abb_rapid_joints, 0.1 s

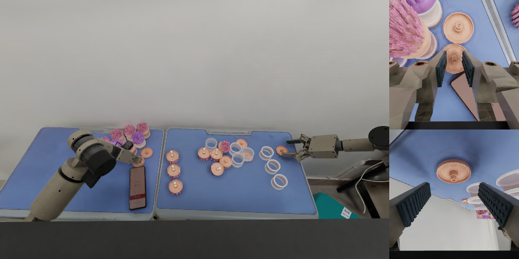R joints 125 -69 75 67 63 -72 -58, 489 -398 34, 37 61 -69, -86 52 0, 66. L joints -97 -99 135 -108 9 99 -17, 443 238 36, 32 -16 -93, -44 -90 0, 22. Base. Head 0 53. Camera 78 0 721, 60 -1 -80, -1 -100 0
T_ROB_R: MoveAbsJ [125.1,-69.1,75.5,67.4,63.4,-71.9,-57.7], vmax, fine, tool0;
T_ROB_R: g_MoveTo 65.6;
T_ROB_L: MoveAbsJ [-96.6,-99.1,135.4,-108.5,8.5,99.3,-16.7], vmax, fine, tool0;
T_ROB_L: g_MoveTo 22.2;
Set_base [0.0,0.0,0.0];
Set_head [0.0,52.7];

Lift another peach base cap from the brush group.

T_ROB_R: MoveAbsJ [125.5,-68.4,75.6,68.9,63.7,-73.3,-56.6], vmax, fine, tool0;
T_ROB_R: g_MoveTo 72.4;
T_ROB_L: MoveAbsJ [-95.9,-98.9,135.4,-107.5,8.8,97.7,-16.7], vmax, fine, tool0;
T_ROB_L: g_MoveTo 21.7;
